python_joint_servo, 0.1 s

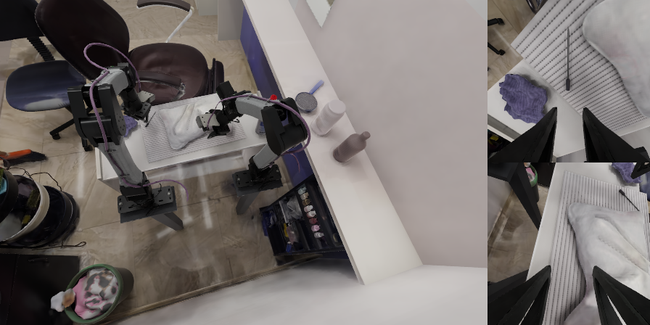R joints 18 81 43 -35 -36 -82, 223 -55 96, 3 63 -78, 96 19 19, 52. L joints -4 110 78 -59 0 29, 346 206 72, -1 -1 -100, -54 -84 1, 30. Camera -255 7 888, 35 -20 -91, -25 -96 12
right.servo_j([0.310, 1.419, 0.742, -0.618, -0.632, -1.428])
right.gripper.move(0.052)
left.servo_j([-0.069, 1.912, 1.364, -1.035, 0.005, 0.499])
left.gripper.move(0.030)

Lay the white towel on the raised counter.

right.servo_j([0.319, 1.445, 0.717, -0.554, -0.626, -1.414])
right.gripper.move(0.051)
left.servo_j([-0.068, 1.927, 1.347, -1.005, 0.003, 0.500])
